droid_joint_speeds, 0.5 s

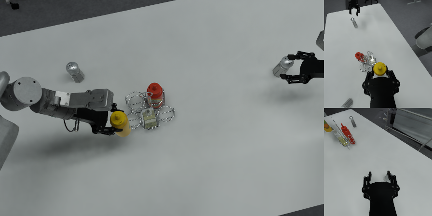R joints 71 76 -104 -63 66 -11 54, 461 -437 144, 50 60 -63, 77 -63 1, 61. L joints -68 45 77 -80 -33 8 -74, 409 87 200, -20 -68 -71, -96 28 1, 41. Camera 172 23 1030, 28 -7 -96, -24 -97 0

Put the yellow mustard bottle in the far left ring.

[-0.19, -0.04, -0.04, 0.22, 0.21, -0.15, -0.06, 0.12, -0.22, -0.30, 0.20, 0.60, -0.12, -0.23, -0.15, 0.51]
